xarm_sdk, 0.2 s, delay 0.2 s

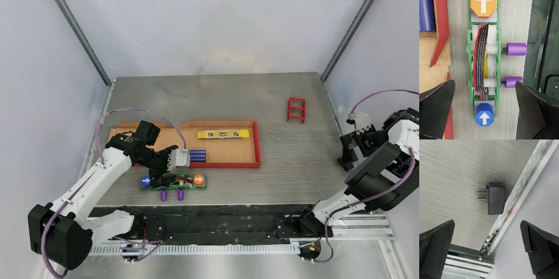R 245 -521 106, 34 10 -93, 38 -92 4, 85. L 171 179 115, -2 -54 -84, -100 -1 3, 80. Camera -112 24 853, 50 1 -87, -1 -100 -2
right.set_servo_cartesian([245.2, -521.0, 106.0, 177.6, -20.7, 23.2])
right.set_gripper_position(781)
left.set_servo_cartesian([171.4, 178.6, 115.1, 178.1, -32.5, -88.2])
left.set_gripper_position(731)

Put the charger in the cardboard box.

right.set_servo_cartesian([244.8, -518.3, 97.5, 180.6, -20.0, 22.4])
right.set_gripper_position(782)
left.set_servo_cartesian([174.6, 173.8, 115.8, 179.0, -34.1, -88.7])
left.set_gripper_position(734)
